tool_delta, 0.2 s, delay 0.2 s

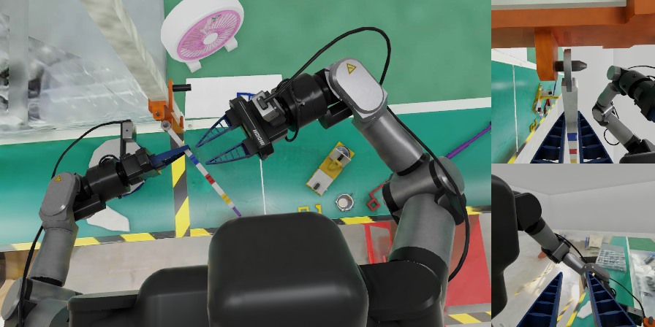R -69 726 145, -86 -5 -50, -50 0 86, 31. L -144 959 196, 91 1 42, 1 -100 1, 14. Camera 1147, 0 99 17, 100 0 0

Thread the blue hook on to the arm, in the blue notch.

R500500500500500500501 L499494501500499500486
